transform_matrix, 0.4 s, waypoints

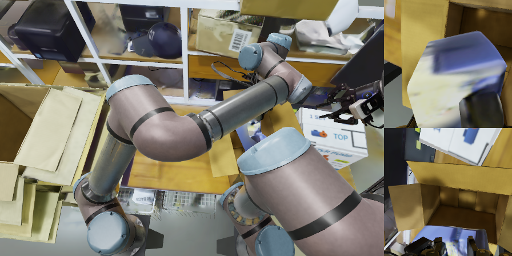R 421 -419 488, 17 49 -85, -93 -19 -30, 33. L 450 -213 359, -44 9 -90, 32 -92 -24, 82. Camera -17 3 1090, 49 3 -87, 8 -100 1
right matrix: 0.313 -0.934 0.171 0.421 -0.848 -0.194 0.493 -0.419 -0.427 -0.299 -0.853 0.488; gripper: 0.033
left matrix: 0.841 0.320 -0.437 0.450 0.393 -0.916 0.086 -0.213 -0.372 -0.244 -0.895 0.359; gripper: 0.082

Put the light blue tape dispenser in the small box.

right matrix: 0.314 -0.934 0.171 0.421 -0.848 -0.195 0.493 -0.419 -0.427 -0.300 -0.853 0.488; gripper: 0.032
left matrix: 0.877 0.207 -0.433 0.445 0.298 -0.942 0.153 -0.234 -0.376 -0.263 -0.888 0.349; gripper: 0.042
